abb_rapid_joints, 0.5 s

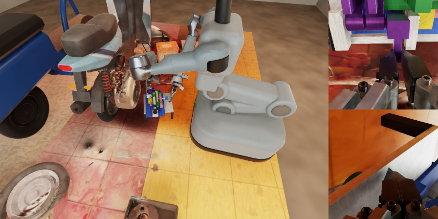R joints -18 35 -82 95 -77 5 12, 245 -68 113, 9 74 -66, -24 66 71, 0. L joints -15 -80 82 -84 15 11 67, 435 -32 210, 13 5 -99, -34 94 0, 7. Camera 63 880 1126, 16 -63 -76, -97 -25 0
T_ROB_R: MoveAbsJ [-17.8,35.0,-82.5,94.5,-77.1,4.8,11.9], vmax, fine, tool0;
T_ROB_R: g_MoveTo 0.0;
T_ROB_L: MoveAbsJ [-15.2,-79.6,82.2,-84.5,15.4,11.4,66.9], vmax, fine, tool0;
T_ROB_L: g_MoveTo 7.0;

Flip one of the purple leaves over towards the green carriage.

T_ROB_L: MoveAbsJ [-13.3,-79.7,81.8,-83.1,18.5,12.0,66.8], vmax, fine, tool0;
T_ROB_L: g_MoveTo 0.4;
